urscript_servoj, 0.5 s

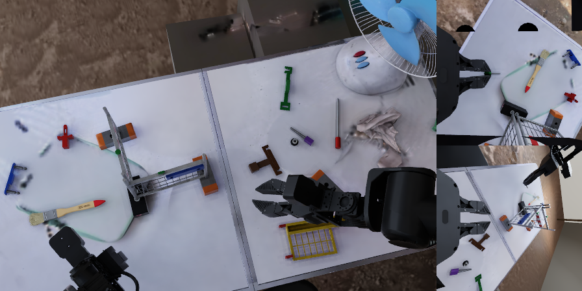R joints 6 -74 30 -136 -49 32 -2, 340 -149 102, 42 52 -74, 81 -59 5, 22. L joints -23 66 -61 -128 122 2 74, 316 216 38, 17 4 -98, 39 -92 3, 12. Camera 150 21 1112, 32 -11 -94, -33 -94 0
servoj([0.1011, -1.2855, 0.5318, -2.3706, -0.8573, 0.5633, -0.0301]) # right
rq_move(203) # right
servoj([-0.4001, 1.1472, -1.0714, -2.2390, 2.1361, 0.0289, 1.2843]) # left
rq_move(227) # left

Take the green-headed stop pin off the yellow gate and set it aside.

rq_move(201) # right
servoj([-0.3850, 1.1559, -1.0695, -2.2580, 2.1494, -0.0227, 1.3350]) # left
rq_move(255) # left
